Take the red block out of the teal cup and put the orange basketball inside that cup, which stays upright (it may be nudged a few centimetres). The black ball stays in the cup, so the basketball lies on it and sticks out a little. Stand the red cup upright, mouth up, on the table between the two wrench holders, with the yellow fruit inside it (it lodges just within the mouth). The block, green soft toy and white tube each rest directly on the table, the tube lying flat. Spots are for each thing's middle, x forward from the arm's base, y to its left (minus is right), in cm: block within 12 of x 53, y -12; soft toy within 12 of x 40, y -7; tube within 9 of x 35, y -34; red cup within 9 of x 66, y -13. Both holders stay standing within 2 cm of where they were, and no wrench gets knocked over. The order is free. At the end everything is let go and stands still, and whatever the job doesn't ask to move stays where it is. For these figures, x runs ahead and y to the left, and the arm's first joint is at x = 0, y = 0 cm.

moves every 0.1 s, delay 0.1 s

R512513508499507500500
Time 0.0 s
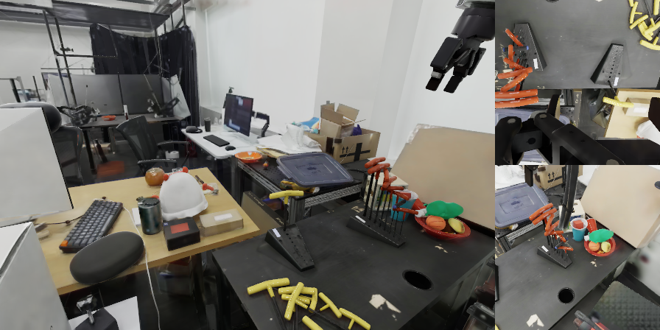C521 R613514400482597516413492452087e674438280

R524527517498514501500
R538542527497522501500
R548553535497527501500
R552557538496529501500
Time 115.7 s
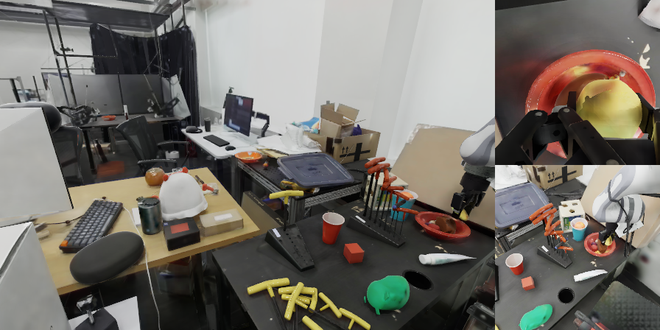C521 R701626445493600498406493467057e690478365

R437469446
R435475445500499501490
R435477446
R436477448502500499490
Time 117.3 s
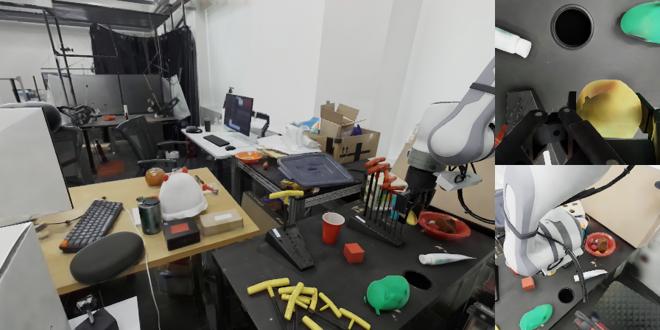C521 R621607409496600500408496460057e650449350

R440523564499498498490
R441526566499498498490
R440528567498498498490
R440528567498498497490
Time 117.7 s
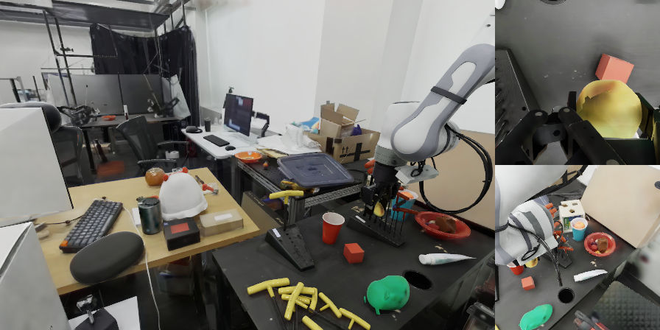C521 R604609423497600501409498458057e642457357

R439528567499499497490
R444527561
R450526554499499498490
R467522539
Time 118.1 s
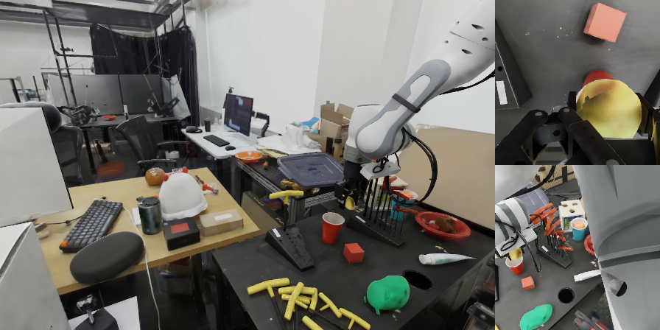C521 R588613438498600501410499457057e634468365

R481518527
R491514518
R495511512
R494506511
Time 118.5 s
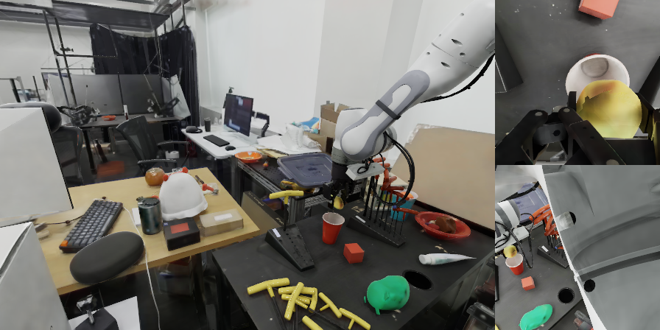C521 R583617444499600500410499457057e631475368

R494503510
R494501509
R494500508
R494500508
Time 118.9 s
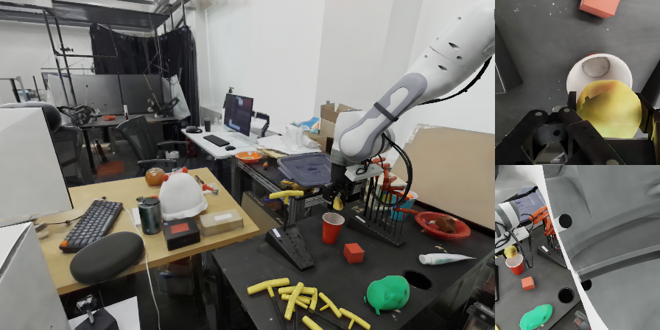C521 R583618445500600499410499457057e631477369

R495500508
R495500508
R495501508
R495501508
R495501508
R495501508
R495501508
R495501507
R496501505
R498501502
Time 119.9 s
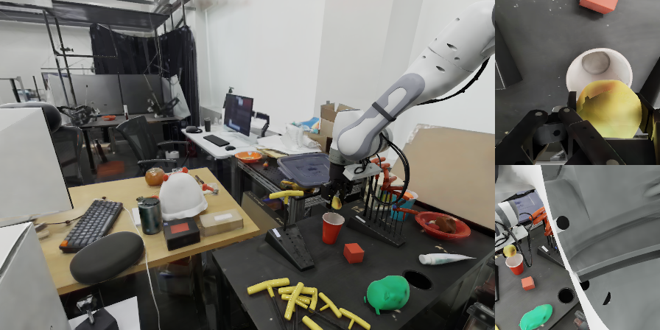C521 R582618446500600500410500457057e630478370

hold
hold
hold
hold
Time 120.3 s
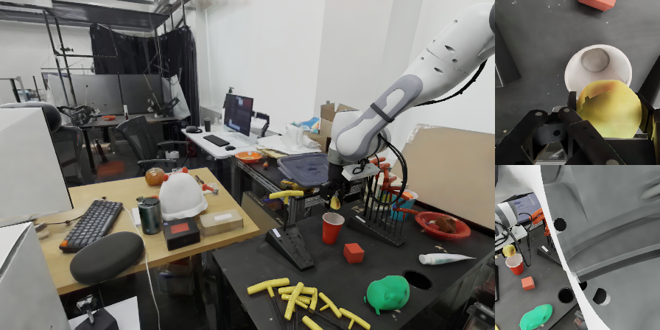C521 R581619447500600500410500457057e630479370

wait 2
R503508494
R505518489
R505527489
R503532492
R500528496
R498523500
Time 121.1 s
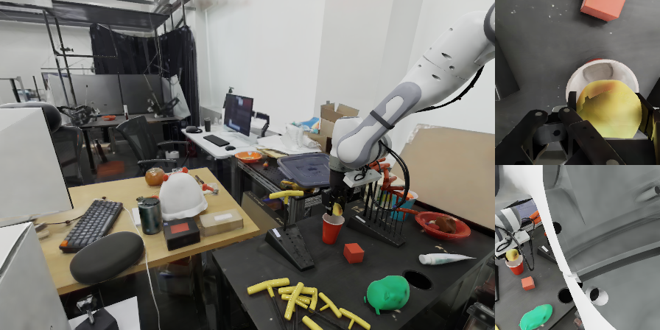C521 R583625444501600498410500456057e629481371

R496514503503501501490
R495507505503501501490
R495502506503501502490
R495501505502501502490
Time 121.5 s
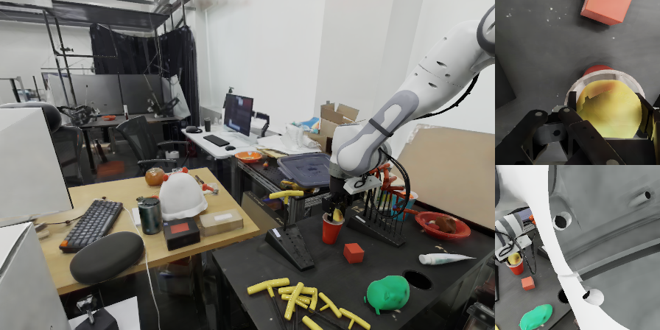C521 R584629443502600498410500456057e628484372

R496502505502501502519
R497502504502501502519
R497502503502501502519
R497502503502501502512
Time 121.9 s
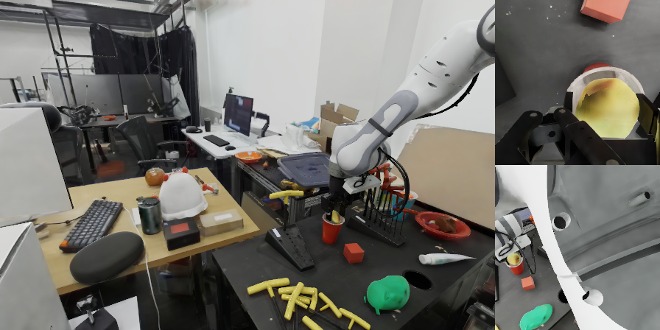C521 R583629443502600498410501456067e628484372

R497502503
R497502503
R497502503
R497502502
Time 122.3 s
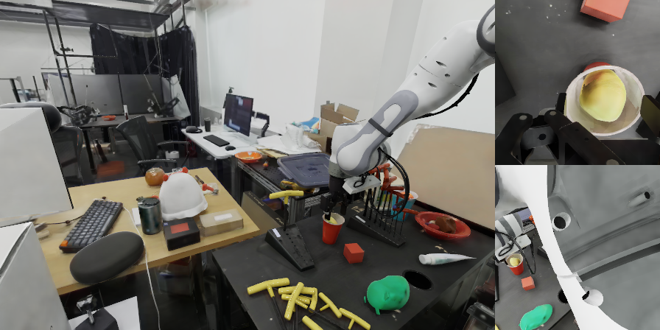C521 R583629444501600499410500456075e628484372

R498502501
hold
hold
hold
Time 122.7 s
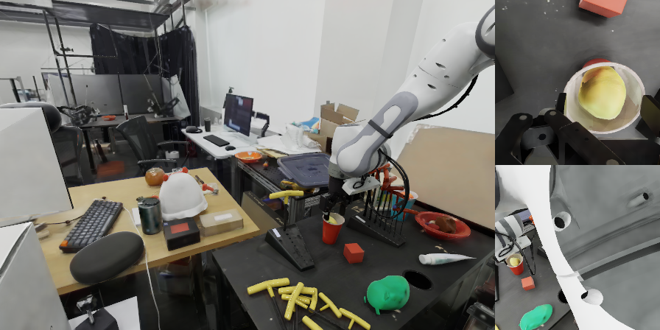C521 R583630444500600500410500457075e628484372

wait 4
R501485499
R501470498
R505451494500500500513
R509436488499500500513
R514426479498500499510
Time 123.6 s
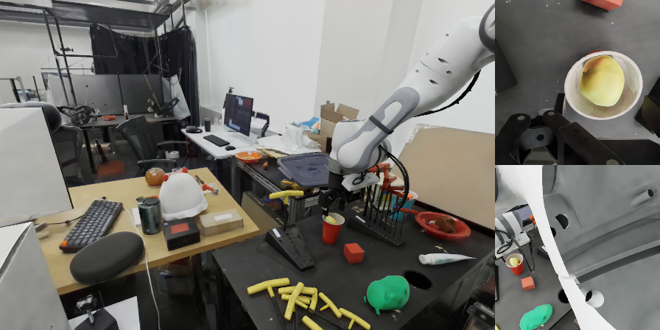C521 R582624447499600502410500457082e629481370

R518422471496500499500
R518430469496499499500
R517439468496499500500
R514460472496498500500
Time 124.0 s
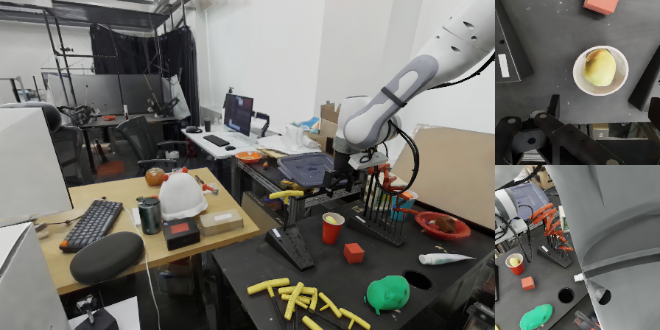C521 R584605445500600504409501458087e632468364

R510477476495498500500
R507489480495498500500
R505495484496498500500
R504495486496498500500
